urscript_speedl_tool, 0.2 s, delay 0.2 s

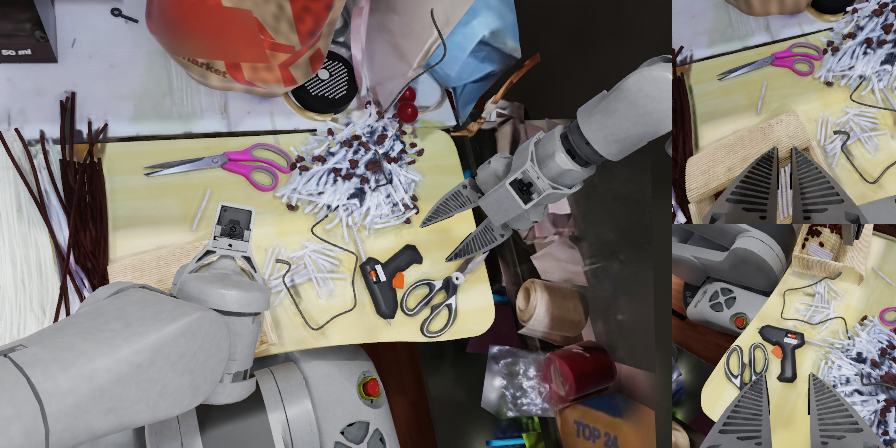R 347 686 204, -28 94 -22, -61 1 79, 54. L 30 717 142, 4 95 32, 99 -1 -11, 16. Camera 799, 25 93 29, 97 -26 0

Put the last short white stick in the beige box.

speedl(in_tool([0.000, 0.000, 0.000, 0.00, 0.00, 0.00]), a=5) # right
rq_move(138) # right
speedl(in_tool([0.126, -0.060, 0.051, -0.06, 0.03, 0.19]), a=5) # left
rq_move(219) # left
